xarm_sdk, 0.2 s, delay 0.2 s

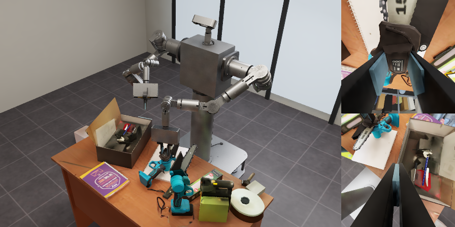R 374 -172 244, 43 36 -83, 64 -77 0, 0. L 504 113 134, 14 11 -98, -42 91 4, 29. Camera 1501 1045 1330, -62 -55 -56, -67 75 0
right.set_servo_cartesian([374.2, -172.3, 244.4, -179.7, -34.4, 39.4])
right.set_gripper_position(0)
left.set_servo_cartesian([503.8, 113.3, 134.5, 177.5, 10.3, -155.7])
left.set_gripper_position(298)

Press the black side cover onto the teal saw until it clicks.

right.set_servo_cartesian([374.0, -172.3, 244.2, -179.7, -34.4, 39.4])
left.set_servo_cartesian([503.6, 114.4, 133.1, 177.5, 10.3, -155.7])
left.set_gripper_position(537)
